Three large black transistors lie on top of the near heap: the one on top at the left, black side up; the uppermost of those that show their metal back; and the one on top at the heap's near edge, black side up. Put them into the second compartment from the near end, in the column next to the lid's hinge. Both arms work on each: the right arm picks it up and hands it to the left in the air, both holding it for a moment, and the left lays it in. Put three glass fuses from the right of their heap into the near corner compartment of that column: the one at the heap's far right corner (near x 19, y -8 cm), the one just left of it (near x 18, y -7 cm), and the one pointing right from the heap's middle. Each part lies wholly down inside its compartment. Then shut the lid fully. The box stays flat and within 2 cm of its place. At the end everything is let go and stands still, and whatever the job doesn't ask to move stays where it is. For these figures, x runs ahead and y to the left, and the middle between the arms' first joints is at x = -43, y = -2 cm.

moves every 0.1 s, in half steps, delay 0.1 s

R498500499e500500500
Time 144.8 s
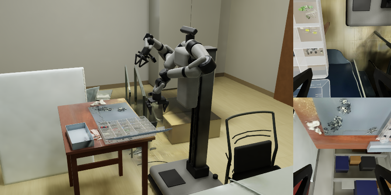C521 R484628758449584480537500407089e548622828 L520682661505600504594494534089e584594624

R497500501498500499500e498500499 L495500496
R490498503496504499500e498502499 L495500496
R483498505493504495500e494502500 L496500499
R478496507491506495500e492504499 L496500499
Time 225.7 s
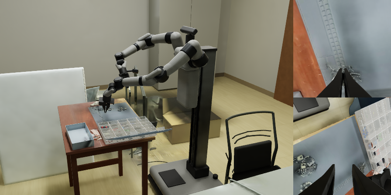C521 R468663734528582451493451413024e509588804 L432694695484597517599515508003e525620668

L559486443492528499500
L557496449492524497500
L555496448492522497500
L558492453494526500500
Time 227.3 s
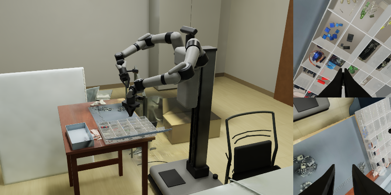C521 R468663734528582451493451413024e509588804 L478689663497600510577508437003e558604631

L556494457494524500500
L557494455494526500500
L557494455494528500500
L556494459494524500500
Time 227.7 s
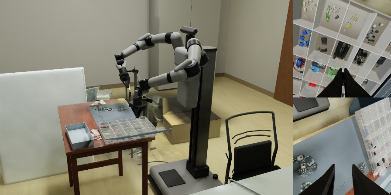C521 R468663734528582451493451413024e509588804 L489688655499600506563506423003e565599628

L556496459494524500500
L560496458494528500500
L558496458494526500500
L552518462496522499500
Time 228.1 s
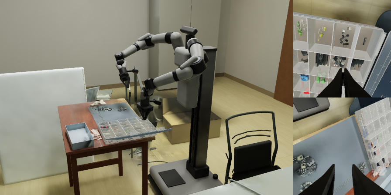C521 R468663734528582451493451413024e509588804 L501688647500600502548502412003e572595626

L547538466496520499500
L535536481498514499500
L524544494501506498500
L508546501
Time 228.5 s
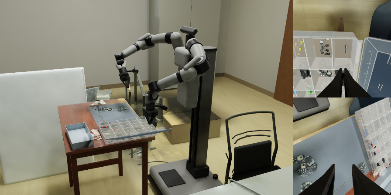C521 R468663734528582451493451413024e509588804 L508693641499600499537500407003e575595625

L506548502
L499528502
L497522503
L496524500
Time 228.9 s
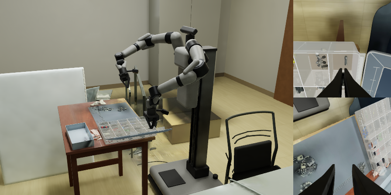C521 R468663734528582451493451413024e509588804 L509700641500600500536500407003e574599625

L497526501
L497520501
L497516501
L497514501
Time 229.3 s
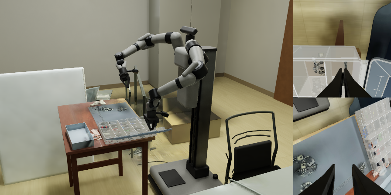C521 R468663734528582451493451413024e509588804 L510704641501600500536500407003e573601625

L497512501
L497512501
L496512500
L496512500
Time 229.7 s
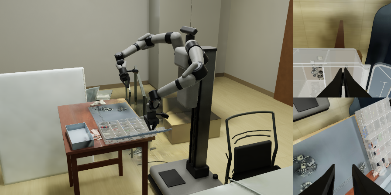C521 R468663734528582451493451413024e509588804 L510706641501600500536500407003e573603625

L497508501
L496502500
L496500500
hold
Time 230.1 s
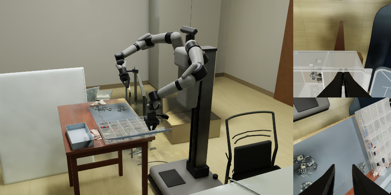C521 R468663734528582451493451413024e509588804 L510707641501600500536500407003e573603625

L496502500
hold
hold
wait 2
L501500498500500500514
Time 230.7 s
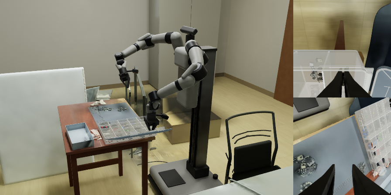C521 R468663734528582451493451413024e509588804 L510708641500600500536500407003e572604625

L501498496500500500509
L501494496
L502492494
L501472496
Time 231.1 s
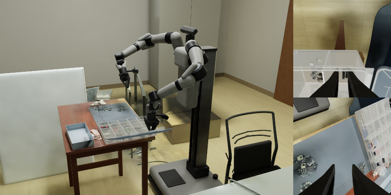C521 R468663734528582451493451413024e509588804 L510708641500600500536500407013e573603625

L501454498
L496426499
L492412499496498500500
L469434510494492504500
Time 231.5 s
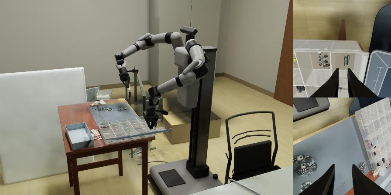C521 R468663734528582451493451413024e509588804 L508698642499600502538502407012e574599625

L448466519493486508500
L447486529495486509500
L442492536497486508500
L439498533497484509500
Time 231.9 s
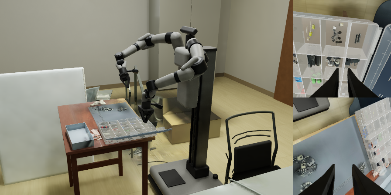C521 R468663734528582451493451413024e509588804 L498691645494600497547500411012e572596626

L437500537497486509500
L437498532495484509500
L436500534497482509500
L437502537497484509500
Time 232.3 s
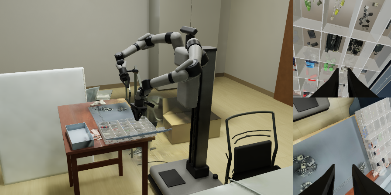C521 R468663734528582451493451413024e509588804 L485690652487599493557502418012e565600628

L438502535497484509500
L436502536497484509500
L436502534495484509500
L436502534495484509500
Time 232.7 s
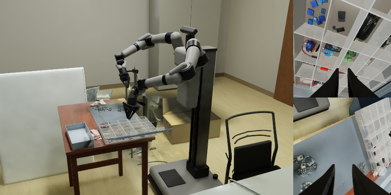C521 R468663734528582451493451413024e509588804 L472691658480597488566504425012e557605631

L437500537497484509500
L437500537497484509500
L437500537495484509500
L436502536495484507500
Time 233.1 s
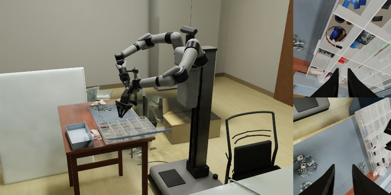C521 R468663734528582451493451413024e509588804 L458691664475595482575507434012e548611637

L437500539497484508500
L437500539497484509500
L437502539497484509500
L439502539497484509500
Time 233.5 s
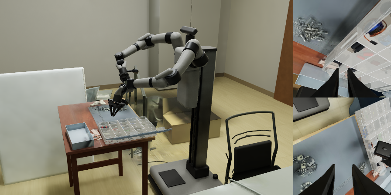C521 R468663734528582451493451413024e509588804 L445691670471593476582511443012e539617646

L439502539497484509500
L436506540497484508500
L446506538498486506500
L456518537500492506500
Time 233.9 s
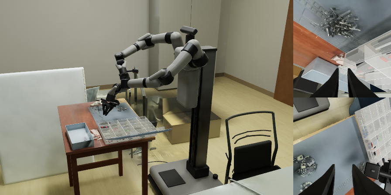C521 R468663734528582451493451413024e509588804 L432692676468589469587515453012e530621660

L466530530499494504500
L482526519
L491526520
L487524512
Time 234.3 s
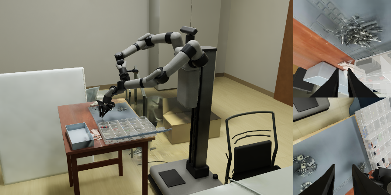C521 R468663734528582451493451413024e509588804 L426697679468588466589517458012e524622672

L491528514
L495524513
L497514514
L498510510
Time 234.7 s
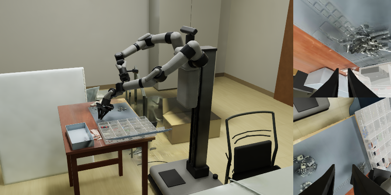C521 R468663734528582451493451413024e509588804 L424702680467588466589517458012e522622679

L502512507
L503514503
L502512505
L502510505
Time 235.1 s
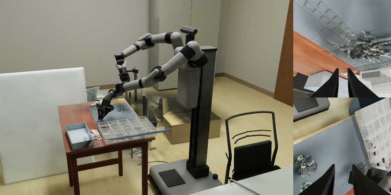C521 R468663734528582451493451413024e509588804 L423704680467588466589517458012e522623681

L502512505
L503512503
L503508503
L500502504
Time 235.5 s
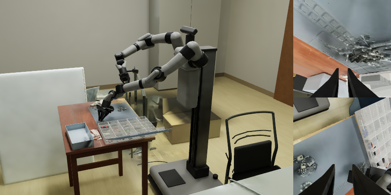C521 R468663734528582451493451413024e509588804 L424705680467588466589517458012e521623682

L499500504
hold
L501502503
L501500503
